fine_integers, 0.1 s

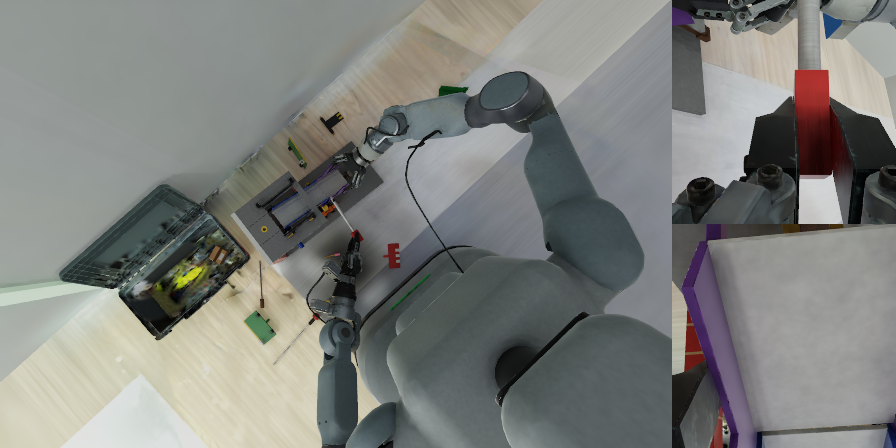R 451 -76 94, 6 75 -66, -100 8 -1, 80. L 273 5 231, 56 -78 -27, -17 -43 88, 12. Camera 294 68 1283, 4 -4 -100, -68 -74 0
45055,-7567,9447,-16378,17695,7372,8000,27347,455,23056,18942,2103,7126,1194

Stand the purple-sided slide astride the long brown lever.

45072,-7587,9442,-16395,17697,7346,3953,26760,945,20242,17937,2882,6577,0
